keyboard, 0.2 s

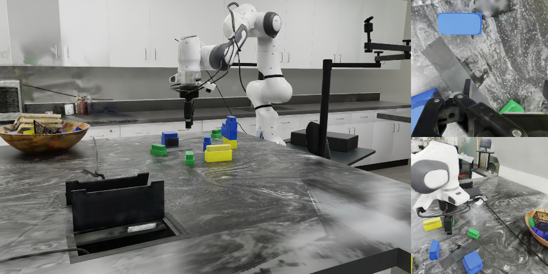R -62 221 1392, 1 100 -1, -4 -1 -100, 88. Camera 325, 0 18 98, 100 -1 0

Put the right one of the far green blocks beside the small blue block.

> a22 f9 s5 e7
